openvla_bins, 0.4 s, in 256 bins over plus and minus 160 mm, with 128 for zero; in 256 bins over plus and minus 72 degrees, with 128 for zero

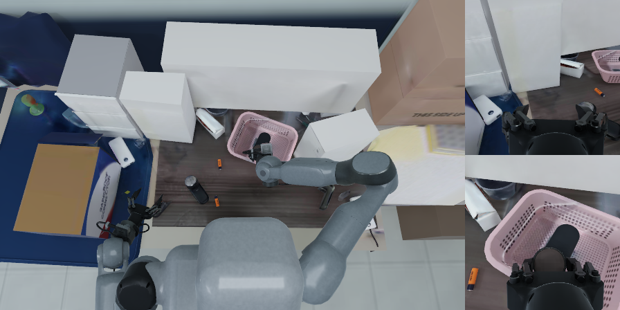R 116 -23 1366, -7 -24 97, 99 -13 4, 58. L -322 148 1196, 22 -63 74, 96 29 -4, 89. Camera 1384, 0 -32 -95

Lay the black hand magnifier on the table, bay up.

75 127 78 123 112 136 51 190 102 145 153 132 142 255
